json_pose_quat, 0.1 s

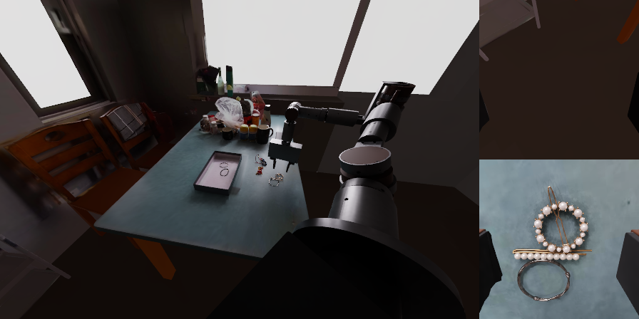R 465 -627 65, 1 0 -100, -91 -42 -1, 60. L 666 462 -240, 76 1 -65, 1 -100 0, 72. Base. Head -41 36. Camera 129 -49 567, 61 -54 -58, -66 -75 0
{"right": {"position": [0.465, -0.627, 0.065], "rotation": [0.003, -0.842, 0.540, -0.002], "gripper": 0.060}, "left": {"position": [0.666, 0.462, -0.240], "rotation": [0.002, -0.910, -0.005, -0.415], "gripper": 0.072}, "base": [0.000, 0.000, 0.000], "head": [-0.713, 0.620]}

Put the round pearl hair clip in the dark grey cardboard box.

{"right": {"position": [0.463, -0.627, 0.026], "rotation": [0.000, -0.841, 0.541, 0.001]}, "head": [-0.711, 0.620]}
